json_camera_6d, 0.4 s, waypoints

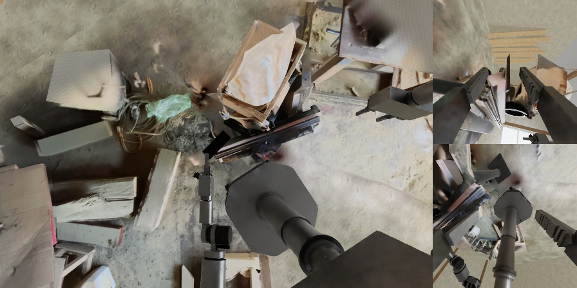R 526 -95 797, -17 20 97, 96 25 12, 73. L -36 54 928, 1 -98 21, -7 -21 -97, 41. Camera 2029, 0 -4 -100
{"right": {"position": [0.526, -0.095, 0.797], "rotation": [0.213, -0.949, 0.233, 0.963, 0.245, 0.116], "gripper": 0.073}, "left": {"position": [-0.036, 0.054, 0.928], "rotation": [-0.997, 0.004, 0.073, -0.072, -0.210, -0.975], "gripper": 0.041}}

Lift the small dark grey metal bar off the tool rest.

{"right": {"position": [0.504, -0.101, 0.798], "rotation": [0.473, -0.819, 0.325, 0.845, 0.526, 0.098], "gripper": 0.071}, "left": {"position": [-0.036, 0.041, 0.930], "rotation": [-0.997, 0.004, 0.073, -0.072, -0.210, -0.975], "gripper": 0.000}}
